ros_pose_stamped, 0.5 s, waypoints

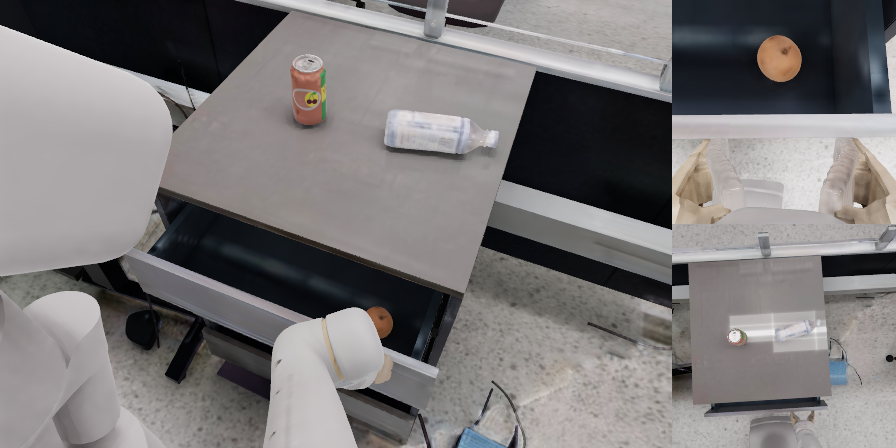R 329 -167 -136, 42 -1 -91, 1 -100 1, 86. Camera -1 -277 641, 57 26 -78, 41 -91 0
pose: {position: {x: 0.3295, y: -0.1674, z: -0.1361}, orientation: {x: 0.976, y: 0.005, z: 0.216, w: 0.006}}
gripper: {position: 0.0862}

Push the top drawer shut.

pose: {position: {x: 0.3912, y: -0.1628, z: -0.1384}, orientation: {x: 0.970, y: 0.005, z: 0.244, w: 0.000}}
gripper: {position: 0.0856}
